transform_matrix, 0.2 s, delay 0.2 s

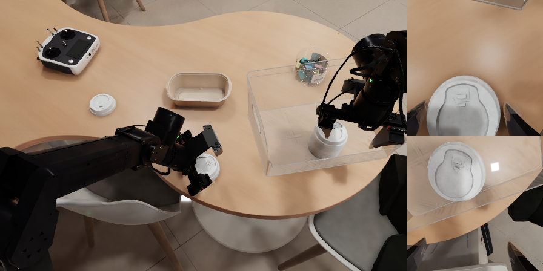R 361 -282 145, 1 0 -100, -28 -96 0, 87. L 370 37 16, 20 -53 -82, -94 -35 -1, 87. Camera 2 2 699, 56 4 -83, 1 -100 -5
right matrix: 0.961 -0.277 0.007 0.361 -0.277 -0.961 0.003 -0.282 0.005 -0.005 -1.000 0.145; gripper: 0.087
left matrix: 0.281 -0.938 0.201 0.370 -0.773 -0.346 -0.533 0.037 0.569 -0.005 -0.822 0.016; gripper: 0.087

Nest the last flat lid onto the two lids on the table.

right gripper: 0.088
left matrix: 0.319 -0.923 0.215 0.380 -0.764 -0.385 -0.518 0.055 0.561 0.002 -0.828 0.054; gripper: 0.088
